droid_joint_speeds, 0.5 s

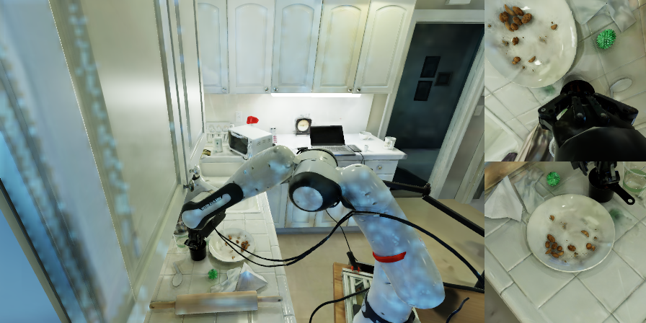R joints -1 38 -8 -92 7 130 -2, 685 -97 44, 0 -1 -100, 17 99 -1, 8. Camera 286 568 792, 27 -87 -41, -96 -29 0

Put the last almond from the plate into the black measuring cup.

[0.00, 0.00, 0.00, 0.00, 0.00, 0.00, 0.00, 0.74]
